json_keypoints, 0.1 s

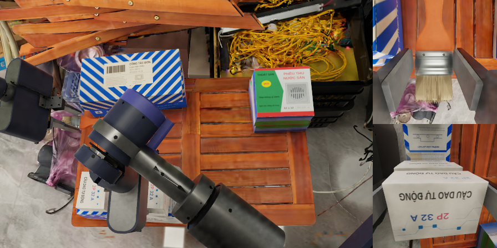R 402 50 181, 10 1 -99, 99 3 10, 80. L 564 248 132, 4 -46 -89, -100 -10 0, 36. Camera 270 -94 884, 37 9 -93, 8 -99 -7
{"right": {"points": [390.1, 48.0, 300.6, 352.5, 48.1, 176.1, 452.1, 51.2, 186.3]}, "left": {"points": [559.3, 302.4, 238.4, 536.5, 245.0, 131.7, 592.4, 250.4, 131.6]}}

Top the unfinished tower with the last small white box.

{"right": {"points": [387.6, 48.7, 299.5, 370.4, 48.9, 177.1, 429.3, 51.0, 183.2]}, "left": {"points": [559.6, 302.1, 238.3, 554.6, 246.6, 131.6, 574.5, 248.5, 131.5]}}
